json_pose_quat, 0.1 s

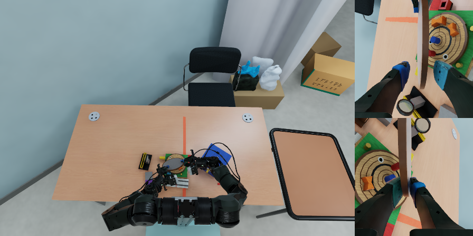R 302 4 135, 17 89 -43, 65 22 72, 6. L 248 89 159, 74 -38 -55, -65 -23 -72, 28. Camera -84 30 1320, 51 1 -86, 1 -100 0
{"right": {"position": [0.302, 0.004, 0.135], "rotation": [0.122, -0.341, -0.773, -0.521], "gripper": 0.006}, "left": {"position": [0.248, 0.089, 0.159], "rotation": [0.133, -0.637, 0.607, -0.456], "gripper": 0.028}}

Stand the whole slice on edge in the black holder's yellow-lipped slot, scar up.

{"right": {"rotation": [0.123, -0.341, -0.772, -0.522], "gripper": 0.000}, "left": {"rotation": [0.134, -0.636, 0.608, -0.457], "gripper": 0.000}}
